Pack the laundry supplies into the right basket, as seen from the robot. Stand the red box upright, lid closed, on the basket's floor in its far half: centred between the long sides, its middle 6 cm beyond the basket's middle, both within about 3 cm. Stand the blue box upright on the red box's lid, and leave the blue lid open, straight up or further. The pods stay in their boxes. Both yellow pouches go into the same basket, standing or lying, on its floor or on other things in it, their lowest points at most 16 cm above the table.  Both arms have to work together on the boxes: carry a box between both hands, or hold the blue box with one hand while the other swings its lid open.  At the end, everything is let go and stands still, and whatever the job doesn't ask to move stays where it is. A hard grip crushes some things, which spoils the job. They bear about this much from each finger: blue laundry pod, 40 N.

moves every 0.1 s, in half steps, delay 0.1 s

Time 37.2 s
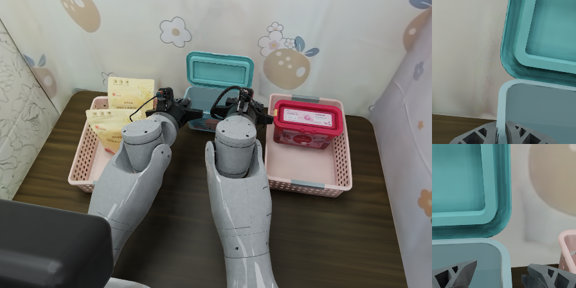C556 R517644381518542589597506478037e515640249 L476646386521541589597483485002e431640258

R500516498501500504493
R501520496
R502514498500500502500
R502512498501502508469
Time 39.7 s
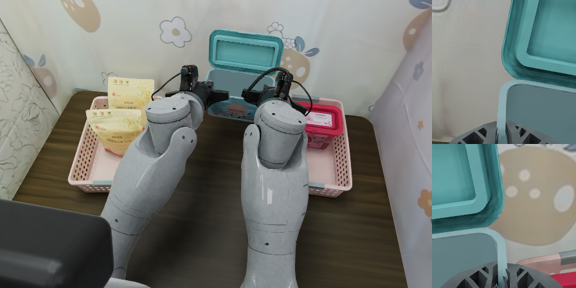C556 R534629379514543589595519476004e520639253 L492627384521541589597483485003e439637268

R516480499 L518482499500500500528e496496521
R506490501e526498499 L506492499500500500528e481500522
Re530498497 L496500503503500504518
R502494502
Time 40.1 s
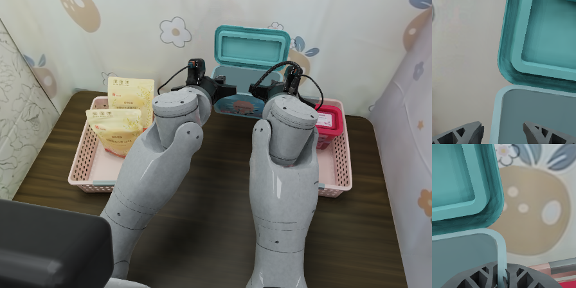C556 R537626379514543589595519476004e523638254 L496624384521541589597483485028e440636271

R498496502 L496492489
R498496502 L492484477
Re524496498 L491472459e485506495
Re530496497 L487464448e482508491
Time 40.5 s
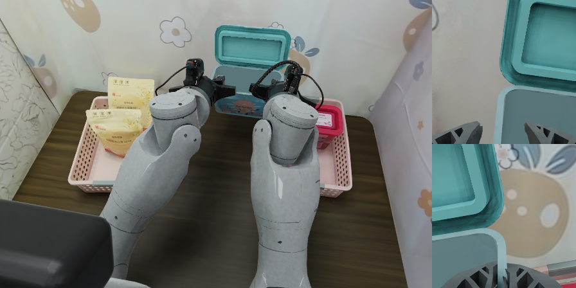C556 R537626379514542590595519476004e525638254 L495621380521541589597483485029e439636270

R504500499 L491470461
L493470459
L487466448
Re532494496 L488458441e496504489
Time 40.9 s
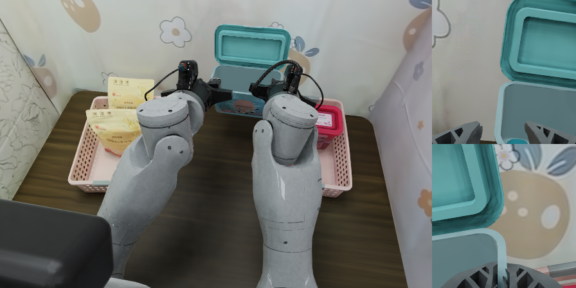C556 R537626379514542590595518476004e528638254 L492614371521541589598484485029e438637268

Re538492495 L491474463e485504507
R520496497506502497497 L498486488
R530494495512502500497
R554496486512502500497
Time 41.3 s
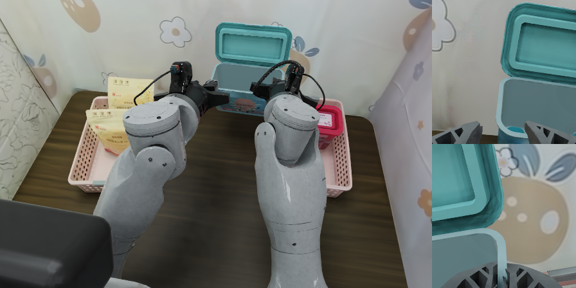C556 R538624379515538591595519477004e533637252 L491610365521540589597483485029e437638267

R568492482514502500497e567488454 Le478500522
R560492483512504500497e558486461 Le474500527
R558494484506504501497 L496496503
R562490483505502503497
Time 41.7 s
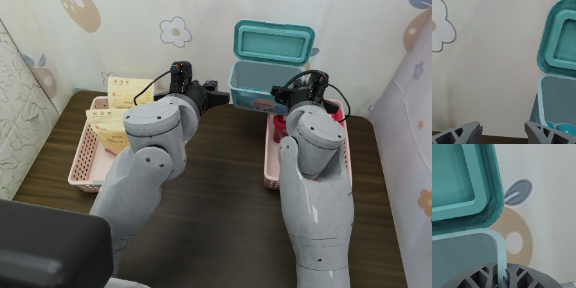C556 R550622377516529594595521478004e542635245 L491609365521540589597484485029e434638269

R568486484505504503497 L500504498
R568488484501506504497
R570488484497506505497 Le483498519
R568488484497506505497 Le483498519
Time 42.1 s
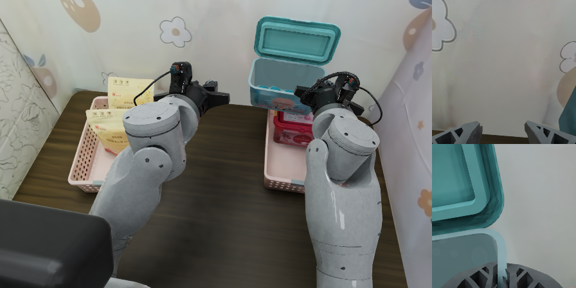C556 R562619374517528595594523476004e547634242 L491610365521541589597483485029e434638270

R539490491
R532496494495502505497e534482498
R533498494491502506497e538478499
R543494492492506501497
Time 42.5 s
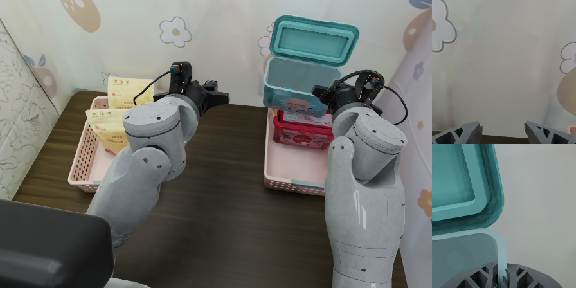C556 R571618372518532593593525474004e551632241 L491610365521540589597484485029e432638271

R532494494494504503497
R526496495494504503497
R522496496e535478494
R514500498498502502497e539476489 Le492498512
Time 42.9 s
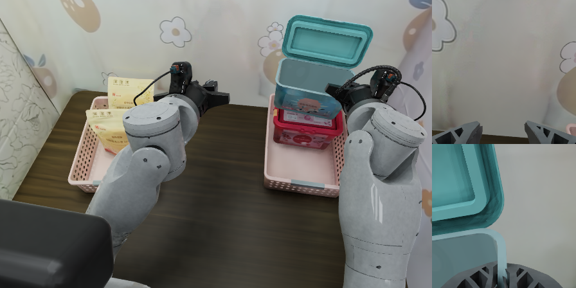C556 R576618370519535591593524471004e554630242 L491610365521540589597484485029e432637272

R511512496494502501497 Le490498512
R508516499494502503497
R508512499494502503497
R508510499494502503497e529478493
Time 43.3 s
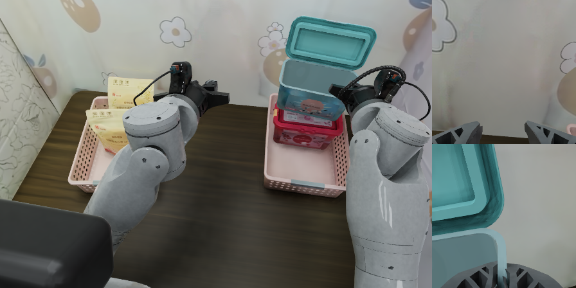C556 R578620370520538590592524470004e558627241 L491610365521540589597484485029e431637273

R506504499e535474490
R506502497
R502504498
R502504498
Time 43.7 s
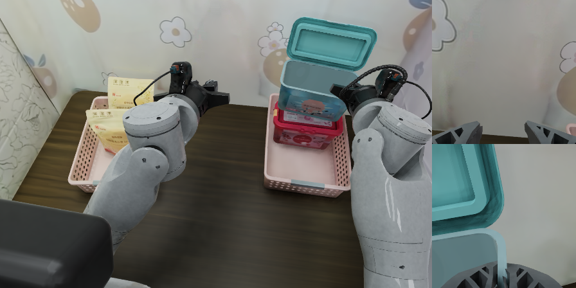C556 R579620370520539590592524469004e561625240 L491610365521541589597484485029e431637273

R502504498
R502504498
hold
hold
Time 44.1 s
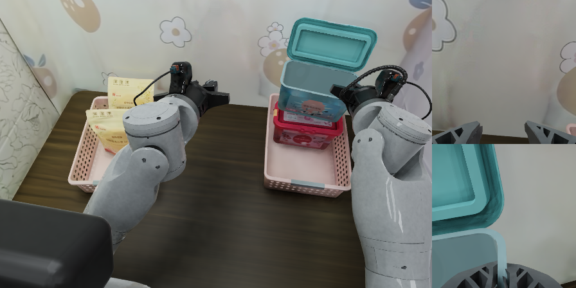C556 R579620370520540590592524469004e562625240 L491610365521541589597484485029e431637273

hold
hold
hold
R502512498500502498497 L483488509508500499500
R501524496501504496497 L466476516518498499500
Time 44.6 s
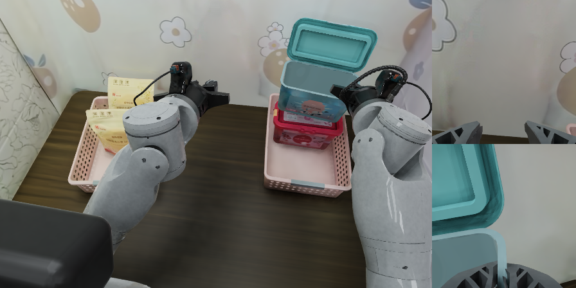C556 R579621370521540590592524468004e562624240 L490609365521540589597483484029e429637274

R499526496499504496497 L447466522525494502500
R495522497499502496497 L445460522525492504500
R498518498e504498489 L445458522523492504500
R496518499 L444458518517492505500
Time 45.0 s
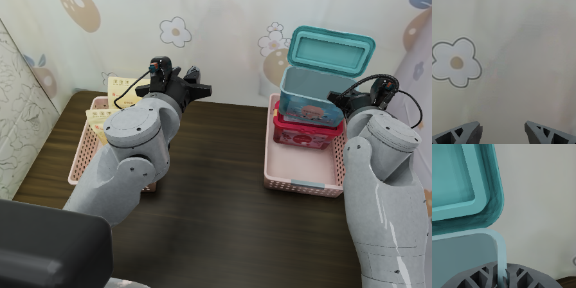C556 R580625369524538589591522466004e561625238 L480602370517524595598487486029e418638277

R500514498 L440458515515490505500
R500512500 L439454513513488506500
R500508500 L461470509509492505500
R500508500 L461468507507490505500
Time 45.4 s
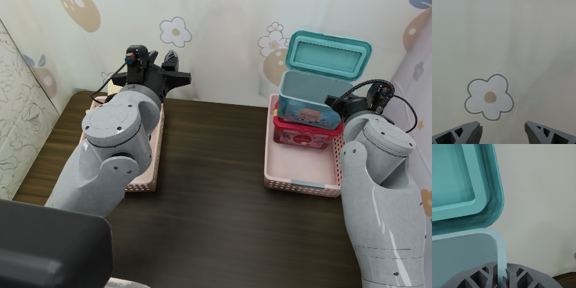C556 R579627369524538589592521466004e562625236 L469594372510515598599492492029e412636279

R500506500 L448462507505488507500
R500508500 L443454508507488507500e485490521
R500506500500500500527 L450462507505488507500e485490521
R500504500500500500527 L459466507505490507500
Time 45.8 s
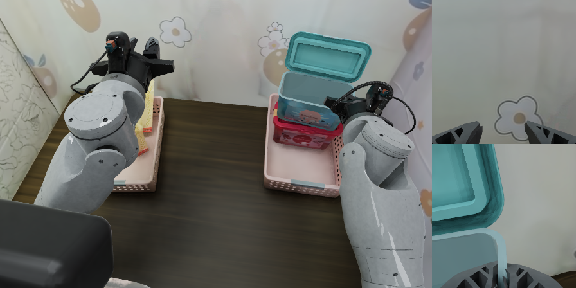C556 R579628369524538589592522466007e561625236 L459587374501512599600497499029e410635282

R500506498498500500519 L478480504503496504500
R500506498 L490494502
R496496489
R494488479
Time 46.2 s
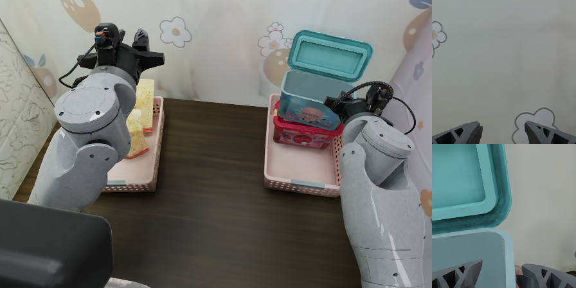C556 R579628369524538589592522466030e561625235 L455584374498510599600500502029e409634284

R489472461
R487464448
R486458442
R486458442
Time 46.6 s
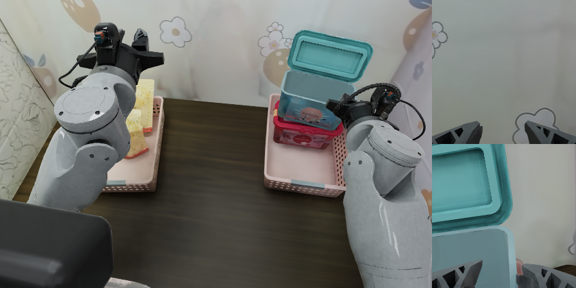C556 R577622360524539589591522466030e561625230 L455584374498510599600500502029e409634284

R488468455
R466484469505494503500e503492461
R441496476510486508500e500490451
R446504481507486507500
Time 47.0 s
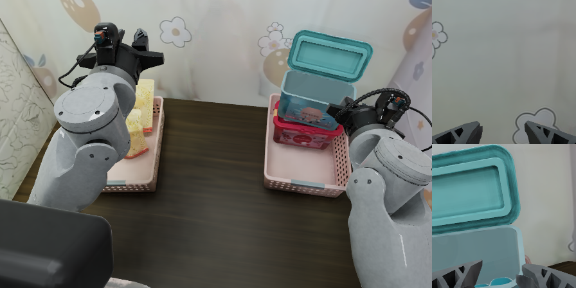C556 R571615353520536591592525470030e560625223 L455584374498510599600500502029e409634284

R445510489507486507500
R435512497509484506500
R427518499507482507500
R455514498503488504500
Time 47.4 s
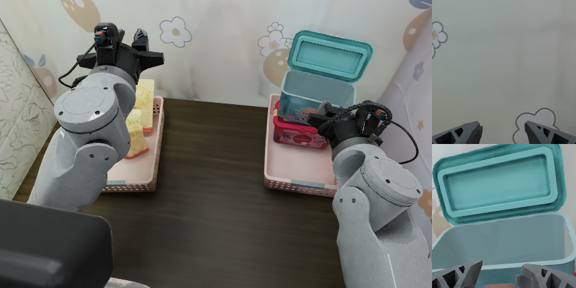C556 R558616351508530595594531482030e559625217 L455584374498510599600500502029e409634284

R455512500505488503500
R438512505509484503500
R425518503507482505500
R455514500503488504500
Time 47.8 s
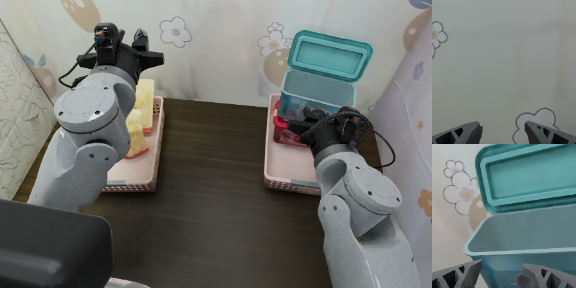C556 R547618352498525597594533494030e558625215 L455584374498510599600500502029e409634284

R456514502502488502500
R438514505506482501500e490508502
R426518505509478503500e488510502
R458512503505488503500
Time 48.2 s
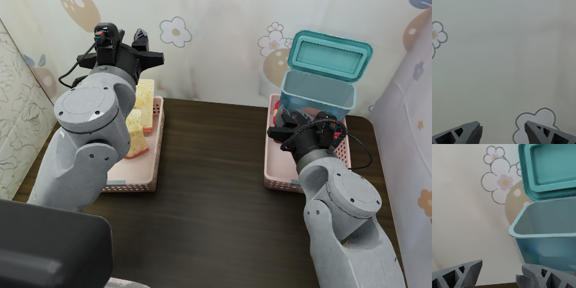C556 R535620352486520597594534507030e557625214 L455584374498510599600500502029e409634284

R458514503502488502507
R440512506506482501507
R428516507508478501500
R428516507508476501506
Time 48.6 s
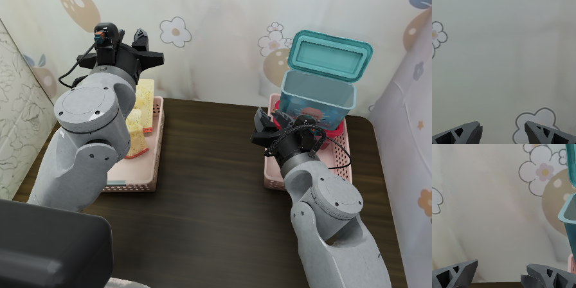C556 R524622353474515595592535519036e556626216 L455584374498510599600500502029e409634284

R428518507506474501506
R436516507506478499500
R436516507508478499505e493512528
R430516506508474499505e489514532
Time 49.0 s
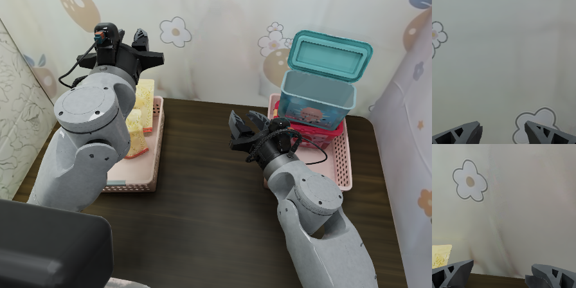C556 R509625354458510590587533537043e557627220 L455584374498510599600500502029e409634284

R438514507506478501500
R441512508506476501505
R432516508506472499500
R445512508506478497500
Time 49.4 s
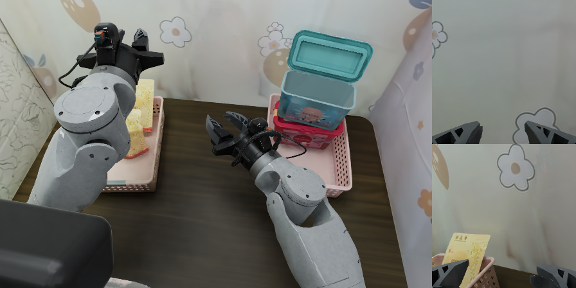C556 R495628355442505581578531554049e555629227 L455584374498510599600500502029e409634284

R443512508506478499505
R434514507506472499505
R448512507504478499500
R449508509506478499500
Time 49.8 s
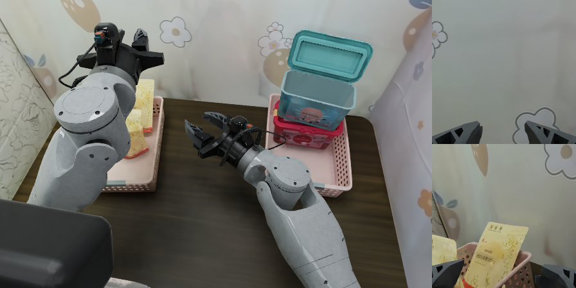C556 R483631356428503569567528569055e554630236 L455584374498510599600500502029e409634284

R434514507508472497500
R453508508504480497500
R457506508504480499500
R450510505504476499500e474504551
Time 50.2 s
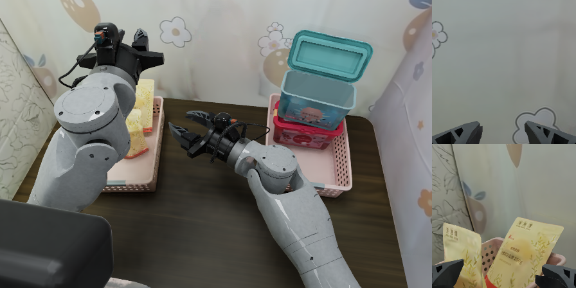C556 R472633356417501556555524580055e552631245 L455584374498510599600500502029e409634284

R453510508504478497500
R463504509504482497500
R471502507502484500500
R475502506502486500500
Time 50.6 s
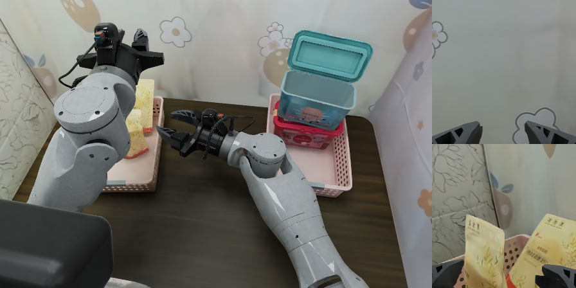C556 R464635357410501543542521588055e548631254 L455584374498510599600500502029e409634284

R479502506502490498500
R483502505502492498500
R486502502500492500500
R489502504500492500500
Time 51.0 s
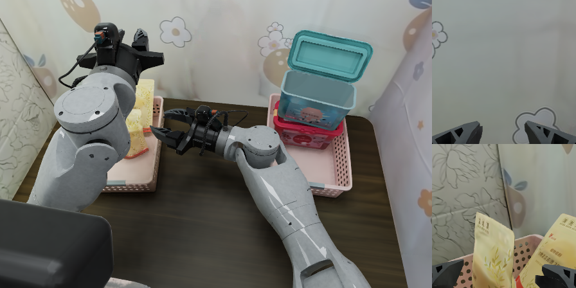C556 R460636357407501536535520591055e546629260 L455584374498510599600500502029e409634284

R489500504502492500500
R487498504502494500500
R487500504500494498500
R492500501
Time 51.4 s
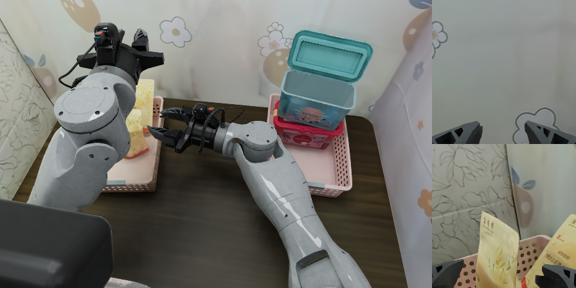C556 R458636358405501532531519593055e545629263 L455584374498510599600500502029e409634284

hold
hold
hold
R479502508500494502500
R462502513501488504500
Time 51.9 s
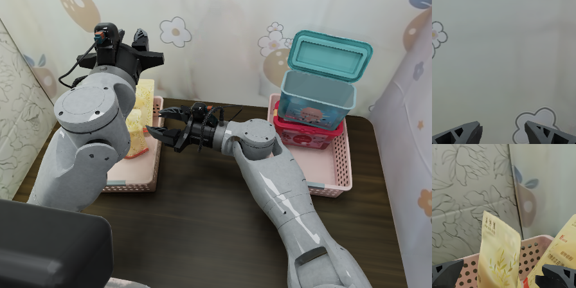C556 R457636358405502530529519594055e543628265 L455584374498510599600500502029e409634284

R449500519501484506500
R445502524503482506500
R443502524503484506500
R443500524501486506500
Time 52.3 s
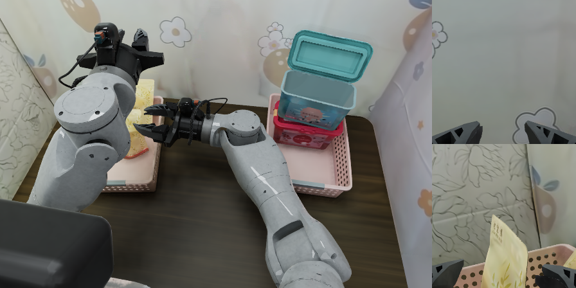C556 R447637361402497518517519597055e534625275 L455584374498510599600500502029e409634284

R454498516501490504500
R461496511500494502500
R481498505500496500496
R492498501
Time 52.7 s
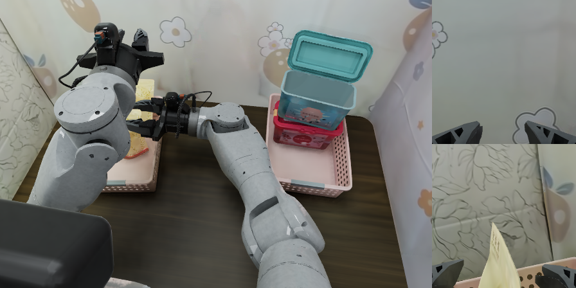C556 R438637364401495512510519598055e526621283 L455584374498510599600500502029e409634284

R500500498500500500489
R499500494500500500491
R501502494500502500485
R503504491500502500489
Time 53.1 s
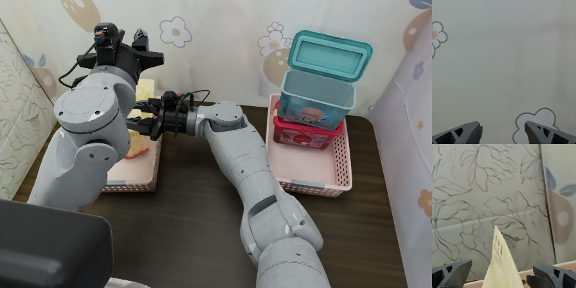C556 R438636363401495511510519598041e525621283 L455584374498510599600500502029e409634284

R502504489498500500480
R503504491498500500485
R501502494500500500481
R501502494500500500488
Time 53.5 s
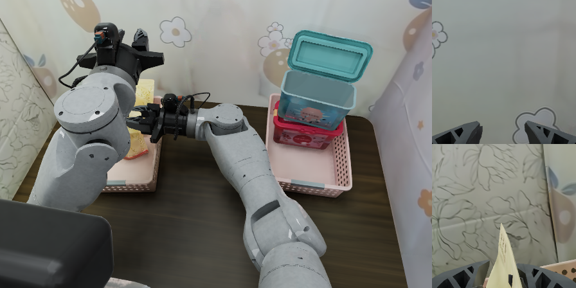C556 R438637362401494511510519598016e526622282 L455584374498510599600500502029e409634284

R501502496500500500488
R501504496500500500494
R500504498
R500504498
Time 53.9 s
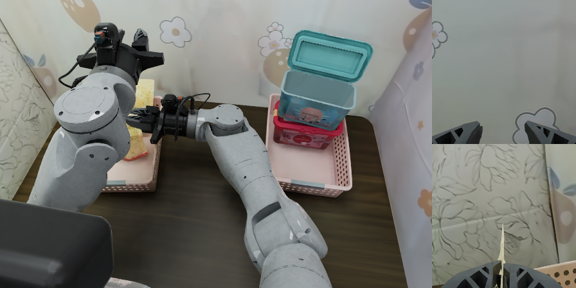C556 R438637361401494511510518598003e527623281 L455584374498510599600500502029e409634284

R500496498
R500490498
R500470500
R500450502
R502424502
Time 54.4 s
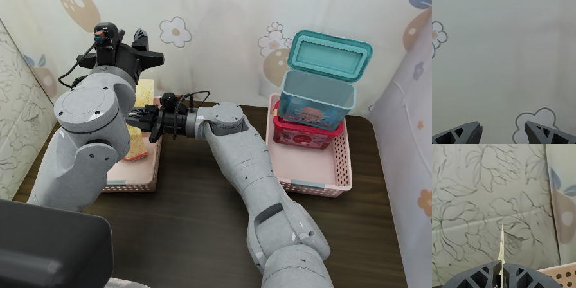C556 R438633361401495511510519598003e529623281 L455584374498510599600500502029e409634284

R502408502
R500434502e502502498
R500470502e493504497
R500492500
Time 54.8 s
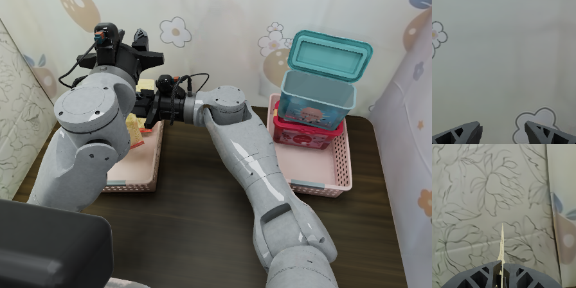C556 R438622361401496511510518598003e530622280 L455584374498510599600500502029e409634284

R500494500
R500492500
R500494500
R500496500
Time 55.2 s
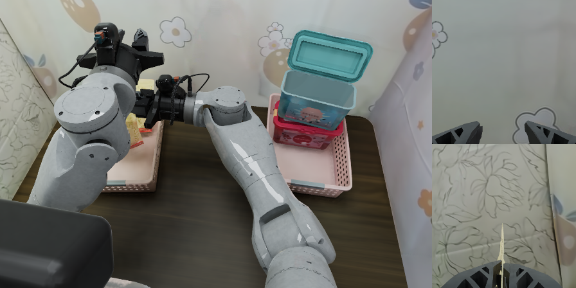C556 R438621361401495511510519598003e530623280 L455584374498510599600500502029e409634284

hold
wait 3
R511478496500512500498
R523454494500522502498
R546460482503528504498
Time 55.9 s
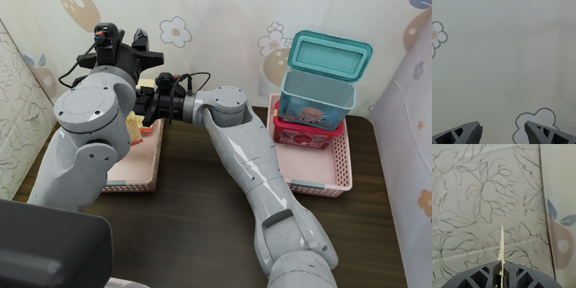C556 R440616361402494519518519597003e533626275 L455584374498510599600500502029e409634284

R561476475505532503498
R549494477502522502498
R549500477500520502498
R561500479500528502498
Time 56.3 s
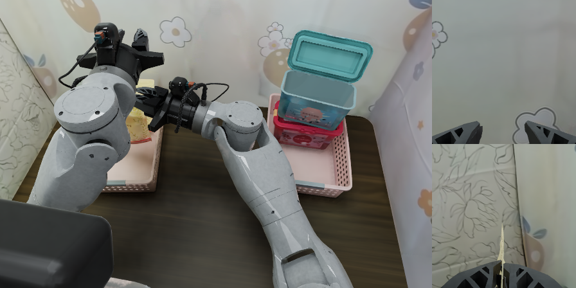C556 R449612358407492535534517593003e539631263 L455584374498510599600500502029e409634284

R555504480500524500498
R553506478500522500498
R563504479502528502498e506516418
R557506480502524502498e501514425
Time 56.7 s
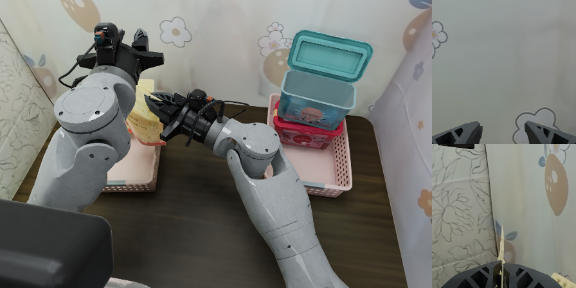C556 R461612354415490552550516585003e543634249 L455584374498510599600500502029e409634284

R557508478500524502498
R567506478500528502498
R557508478500524502498
R557508480500524500498
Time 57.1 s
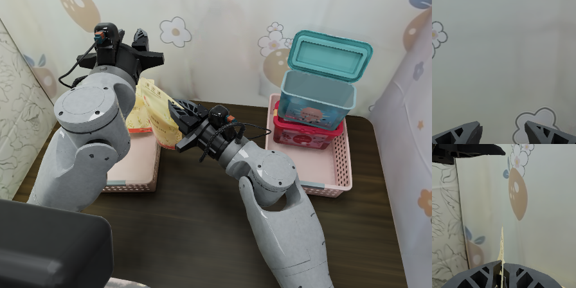C556 R474612350427488567565516574003e544636233 L455584374498510599600500502029e409634284

R565508478500528500498
R557506480500524500498
R557508480500524502498
R568504480500528502498
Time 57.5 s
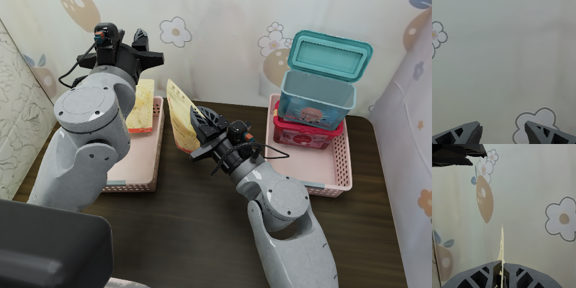C556 R486613347440486579577516561003e543634220 L455584374498510599600500502029e409634284

R557508480500524500498
R555504480500524500498e472492446
R564502481500528502498e466490443
R558502484500524502498
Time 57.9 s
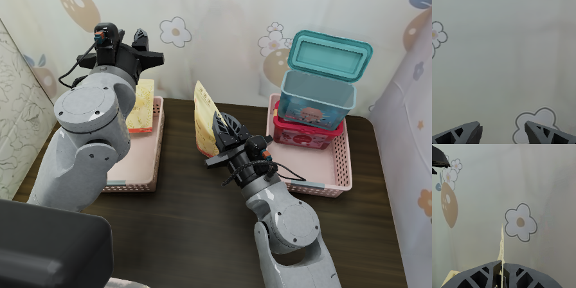C556 R499613343457485589588516545003e540632209 L455584374498510599600500502029e409634283

R556504482500524500498 L494520501498498498500
R566500482502530500498 L486540500496496499500
R554500484500524502498 L486542500494496499500
R548500485500522502498 L482550501491498497500
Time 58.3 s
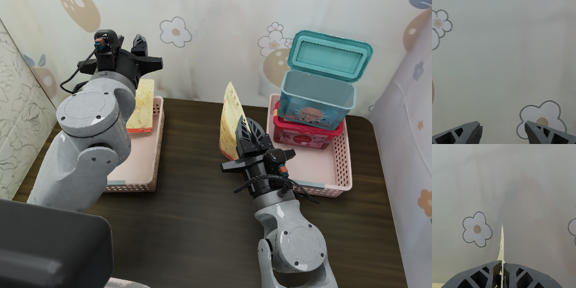C556 R512613340474484595595516528003e535630200 L454588374496512599600499504029e407635281

R554498484502524500498 L474562501489496498500
R556498484500526502498 L471570499487494498500
R556498484500526502498e462494478 L473570497485496497500
R554496484502524500498 L471572495485496497500
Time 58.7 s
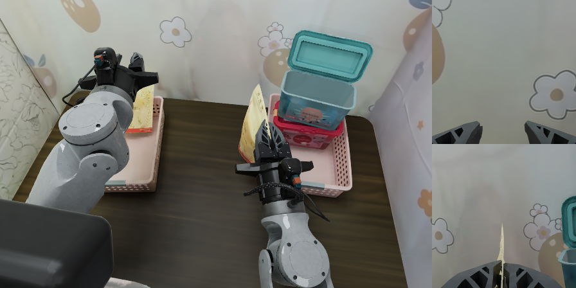C556 R524613337492483598598517511003e530628195 L449600374494519598600497507029e402637275

R556496486502526500498 L468570493485496497500
R552496487502526500498 L472570489483496495491
R551494487502526502498 L469568487483496495491
R552494487500524502498 L471568487483496495495
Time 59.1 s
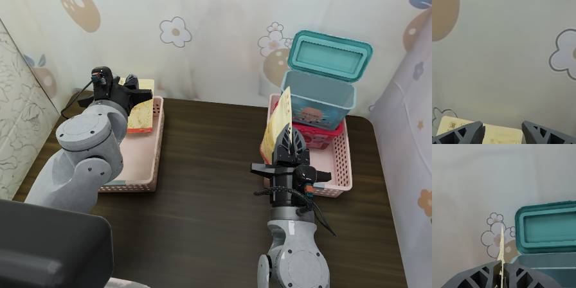C556 R535612335511482598598517492003e523627192 L443614372493530595599495509023e399638267

R551494487502524500498 L471566485481496495491
R551494487502526500498 L470568481479496496491
R549496487502526502498 L470566481479496494495
R545494490502526500498 L472566479477498494494
